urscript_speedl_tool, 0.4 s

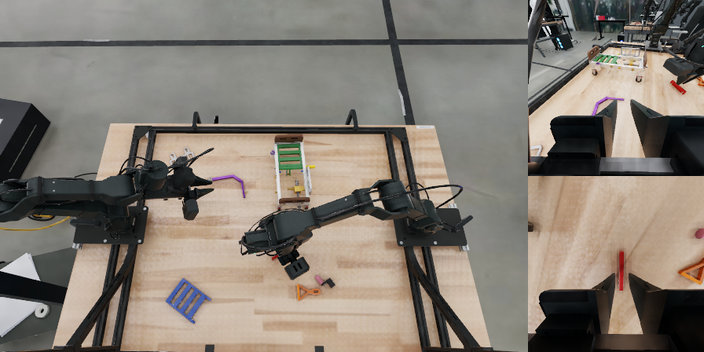R 50 982 230, 0 100 0, 50 0 -87, 18. L -168 890 406, 85 46 25, 29 -1 -96, 19. Camera 1017, 0 90 44, 100 0 0

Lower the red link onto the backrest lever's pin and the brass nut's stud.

speedl(in_tool([0.000, -0.001, 0.034, 0.00, 0.00, 0.00]), a=5) # right
rq_move(199) # right
speedl(in_tool([0.000, 0.000, 0.000, 0.00, 0.00, 0.00]), a=5) # left
rq_move(196) # left
